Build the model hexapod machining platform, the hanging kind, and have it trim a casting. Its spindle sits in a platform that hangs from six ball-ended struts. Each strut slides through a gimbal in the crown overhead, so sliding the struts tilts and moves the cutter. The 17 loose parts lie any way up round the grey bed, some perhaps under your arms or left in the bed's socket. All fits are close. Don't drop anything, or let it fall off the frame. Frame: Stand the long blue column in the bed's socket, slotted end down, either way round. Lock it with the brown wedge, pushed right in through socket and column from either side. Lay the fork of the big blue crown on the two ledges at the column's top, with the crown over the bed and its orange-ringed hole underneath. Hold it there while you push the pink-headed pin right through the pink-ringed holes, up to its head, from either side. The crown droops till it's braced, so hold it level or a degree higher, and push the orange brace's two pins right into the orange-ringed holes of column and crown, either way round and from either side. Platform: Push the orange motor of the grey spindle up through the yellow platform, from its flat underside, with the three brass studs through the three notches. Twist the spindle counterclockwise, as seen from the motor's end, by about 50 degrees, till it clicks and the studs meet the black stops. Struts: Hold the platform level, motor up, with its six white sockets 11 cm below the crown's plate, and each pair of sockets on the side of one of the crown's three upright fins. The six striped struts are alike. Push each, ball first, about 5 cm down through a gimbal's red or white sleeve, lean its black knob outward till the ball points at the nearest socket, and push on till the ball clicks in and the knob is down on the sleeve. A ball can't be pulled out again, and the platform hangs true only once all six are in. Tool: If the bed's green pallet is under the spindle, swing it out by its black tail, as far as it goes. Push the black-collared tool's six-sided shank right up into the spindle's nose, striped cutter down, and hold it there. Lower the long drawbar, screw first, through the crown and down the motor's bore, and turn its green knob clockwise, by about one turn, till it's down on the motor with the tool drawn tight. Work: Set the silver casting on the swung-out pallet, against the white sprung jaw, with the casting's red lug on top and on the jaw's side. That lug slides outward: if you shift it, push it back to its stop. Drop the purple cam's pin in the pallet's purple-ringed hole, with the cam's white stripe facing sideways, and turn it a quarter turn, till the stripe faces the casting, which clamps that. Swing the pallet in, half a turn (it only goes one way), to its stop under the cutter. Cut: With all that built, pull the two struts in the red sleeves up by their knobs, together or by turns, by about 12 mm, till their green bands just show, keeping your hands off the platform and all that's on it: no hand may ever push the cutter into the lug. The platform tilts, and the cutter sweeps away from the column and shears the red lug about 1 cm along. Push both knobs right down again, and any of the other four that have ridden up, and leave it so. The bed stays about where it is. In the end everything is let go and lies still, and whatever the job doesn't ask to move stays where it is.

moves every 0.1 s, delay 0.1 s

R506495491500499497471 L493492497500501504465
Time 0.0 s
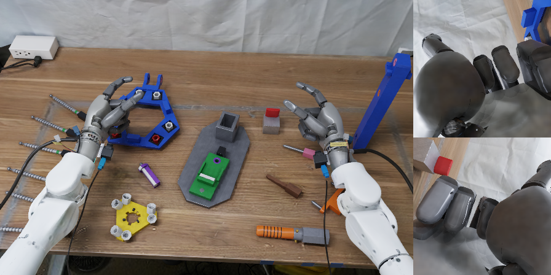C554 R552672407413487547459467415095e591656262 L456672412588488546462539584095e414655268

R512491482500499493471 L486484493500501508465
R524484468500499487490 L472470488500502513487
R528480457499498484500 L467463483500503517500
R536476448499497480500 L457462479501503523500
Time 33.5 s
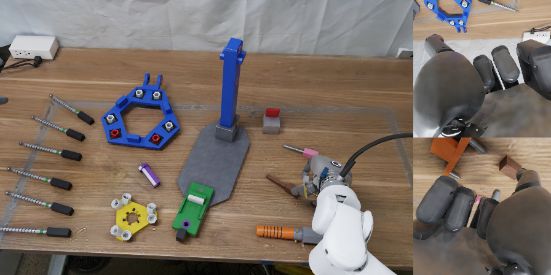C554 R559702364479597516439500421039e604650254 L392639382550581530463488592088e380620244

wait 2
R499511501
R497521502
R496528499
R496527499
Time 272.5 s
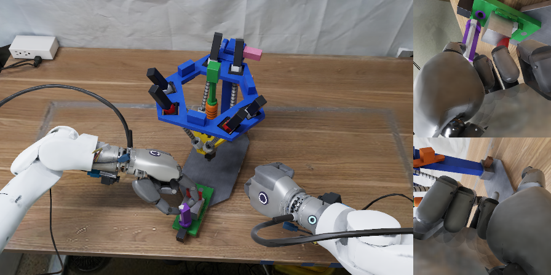C554 R538677349530559575591506459054e626620246 L487690340539580455578498563016e407645281

Re498506497
Re498506497
hold
hold
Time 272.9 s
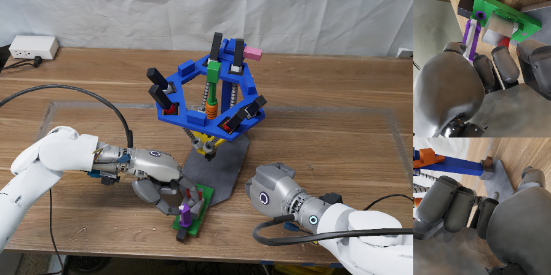C554 R538677349530559575591507459054e626621245 L487690340539580454578498563016e408645281

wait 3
L500502502
L501504503
L501504504
L501503503
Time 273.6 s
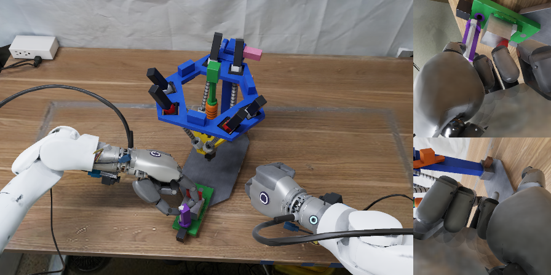C554 R538677349530559575591507459054e626621245 L487691340538580455578498562016e408645282

L501502502
L501502501500499499490
L501503501
L500505500
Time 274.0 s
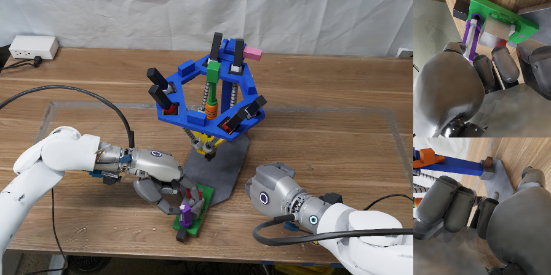C554 R538677349530559575591507459054e626621245 L488692341539580455578497563016e409645283

L500506500
L500506500
L500507500
L500507500
